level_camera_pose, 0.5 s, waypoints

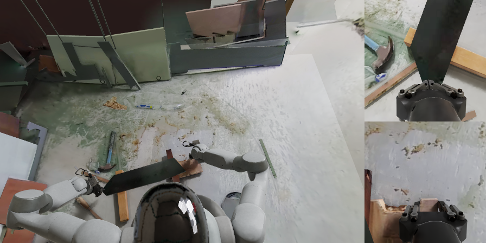R 76 1517 449, -7 97 22, 96 0 27, 43. L -497 1481 221, 14 98 11, 58 0 -81, 0. Camera 1541, 0 91 42, 100 1 0
R519879362493597522596500527043 L376870305514598511558500419000

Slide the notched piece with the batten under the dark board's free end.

R518881362494597523596500527003 L376871304514598510558500418000
